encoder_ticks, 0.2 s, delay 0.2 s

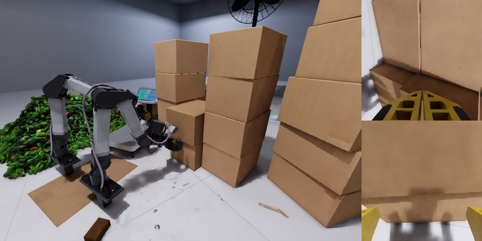R joints -20 101 29 47 -5 -3, 402 -310 175, 88 -21 -42, -24 -97 -1, 93. L joints -44 99 69 -5 -26 -106, 401 -102 292, 83 -20 -51, 50 -13 86, 0. Camera -238 -755 615, 78 50 -36, 54 -84 0
1821,3198,2376,2588,1987,2019,93,1546,3180,2831,1995,1757,837,0

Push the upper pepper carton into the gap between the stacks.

1862,3081,2427,2424,2028,2040,94,1546,3180,2831,1995,1757,837,0
